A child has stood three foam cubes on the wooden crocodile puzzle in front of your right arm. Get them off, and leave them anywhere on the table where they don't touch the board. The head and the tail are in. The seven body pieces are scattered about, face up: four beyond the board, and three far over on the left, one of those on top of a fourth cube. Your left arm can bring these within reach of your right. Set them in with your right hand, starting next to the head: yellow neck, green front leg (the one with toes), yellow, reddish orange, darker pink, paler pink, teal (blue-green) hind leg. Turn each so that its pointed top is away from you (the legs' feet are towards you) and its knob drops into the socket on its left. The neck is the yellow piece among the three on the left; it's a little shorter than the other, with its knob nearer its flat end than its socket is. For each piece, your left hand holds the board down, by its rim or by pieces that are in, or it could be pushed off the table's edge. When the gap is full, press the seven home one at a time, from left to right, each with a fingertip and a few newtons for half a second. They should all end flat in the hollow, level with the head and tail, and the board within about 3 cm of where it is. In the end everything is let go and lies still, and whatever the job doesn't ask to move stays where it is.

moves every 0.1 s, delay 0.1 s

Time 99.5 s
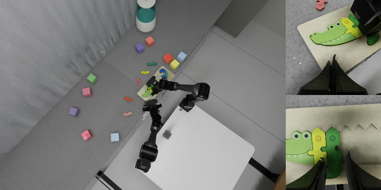C574 R526835358482596520566497575029 L514838334479563575597504524000

R488483530501482498500 L499502499
R486487534500479497500 L499502499
R485490536500477497509 L499502499
R485491536500476498509 L499502499
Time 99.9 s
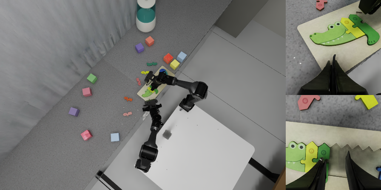C574 R523832369482597516549495587032 L514838334479563575597504524000

R485492535500476499505 L499502499
R484493534499476499500 L499502499
R485495532499478500500 L499502499
R486496527499481501500 L499502499
